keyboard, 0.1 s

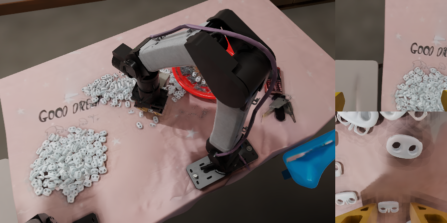R -48 688 374, 2 100 -2, 95 -2 -30, 29. L -422 394 239, -21 87 44, 90 -1 44, 94. Camera 699, 0 88 47, 100 0 0

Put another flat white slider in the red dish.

R> x21
